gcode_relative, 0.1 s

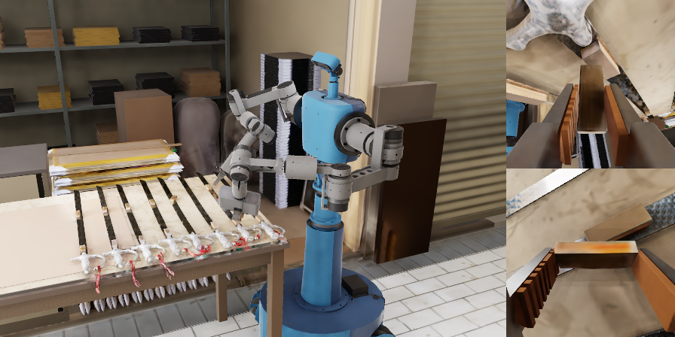R 427 -199 37, 63 -3 -78, -35 -90 -26, 45. L 451 179 58, -20 -61 -76, 85 -49 17, 15. Camera 950 1673 806, -32 -88 -34, -94 35 0

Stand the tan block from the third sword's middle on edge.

T1 G91 G1 X-1.3 Y0.3 Z-1.1 A-1.1 B0.2 C1.1 S39.9
T2 G91 G1 X-1.6 Y1.7 Z-0.5 A0.3 B1.0 C0.0 S11.5
